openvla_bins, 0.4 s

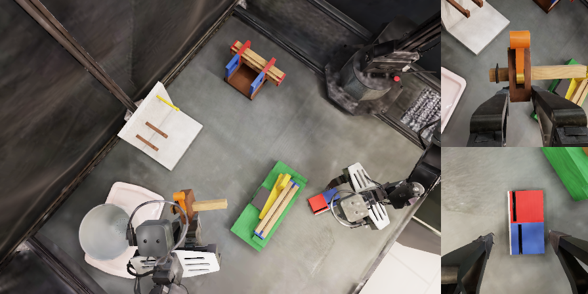R 296 139 727, -40 33 85, -38 -91 17, 64. L -64 144 564, 14 -55 82, 96 -13 -25, 24. Camera 766, 0 -18 -98

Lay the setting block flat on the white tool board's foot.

127 129 130 128 128 128 250 128 128 127 128 128 128 0
